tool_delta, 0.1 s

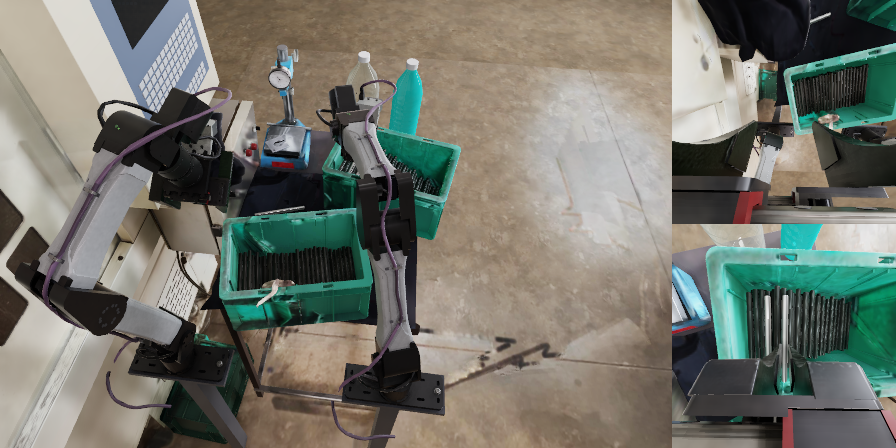R 72 814 845, 31 74 60, 92 -9 -37, 10. L -257 656 562, 4 88 47, 99 1 -10, 87. Camera 956, 0 79 62, 100 0 0

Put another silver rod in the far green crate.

R526496484509513504490 L500500500
